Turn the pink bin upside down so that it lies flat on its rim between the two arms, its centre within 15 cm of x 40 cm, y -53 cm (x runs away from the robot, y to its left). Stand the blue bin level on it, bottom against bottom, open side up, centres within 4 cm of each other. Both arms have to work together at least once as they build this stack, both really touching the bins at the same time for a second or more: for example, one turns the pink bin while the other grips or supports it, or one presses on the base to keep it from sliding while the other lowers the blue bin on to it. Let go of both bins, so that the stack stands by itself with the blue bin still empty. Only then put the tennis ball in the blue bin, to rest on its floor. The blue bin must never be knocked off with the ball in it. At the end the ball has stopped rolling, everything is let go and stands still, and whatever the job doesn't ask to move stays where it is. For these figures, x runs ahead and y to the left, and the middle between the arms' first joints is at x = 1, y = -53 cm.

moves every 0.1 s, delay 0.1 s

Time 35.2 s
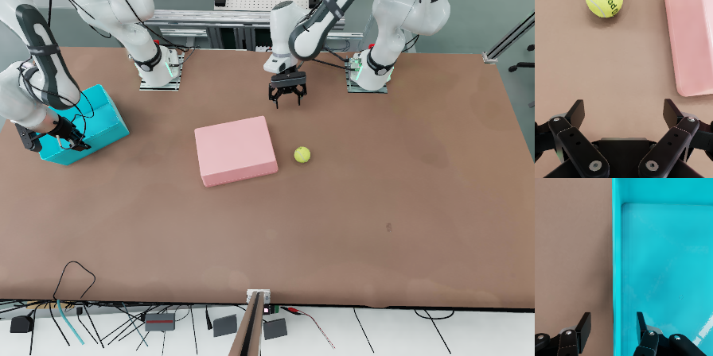C571 R316715356493599508444489582052e358570431 L523708400513592462401509486088e603570447

R497505499501499500460
R497503499501499500460
R497503499501499500466
R497503499501499500483
R497503499501499500489
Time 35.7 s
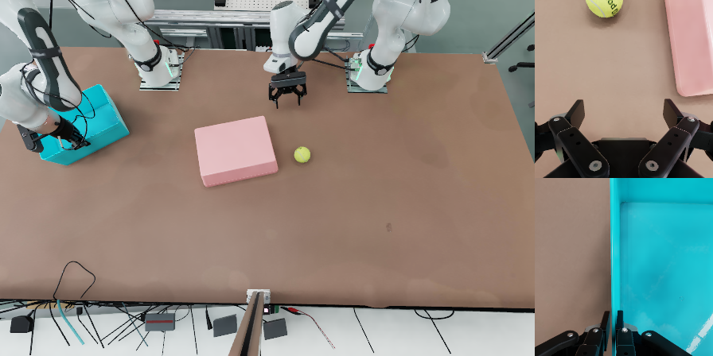C571 R316716357493599509445489582008e358570430 L523708400513592462401509486088e603570447

R497503499501499500495
R497503499501499500495
R497503499501499500495
R497502499
R497502499
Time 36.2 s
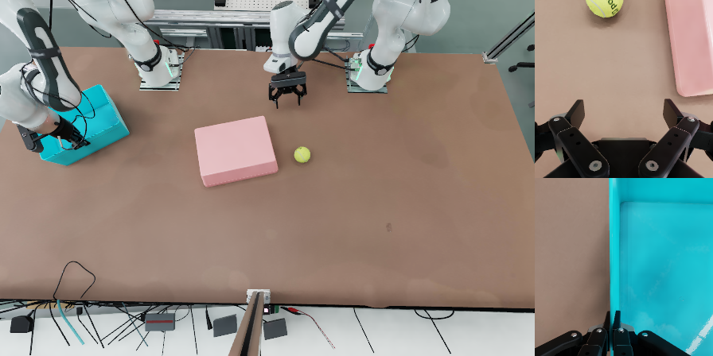C571 R316716357493599509444489582005e358570430 L523708400513592462401509486088e603570447

R497502499
R497502499
R497492499 L507498486505498502500
R497482499 L513497473510497504500
R497475499 L517496464514497506500
R498461500 L519496456516497507500
R500448501 L521497454516498507500
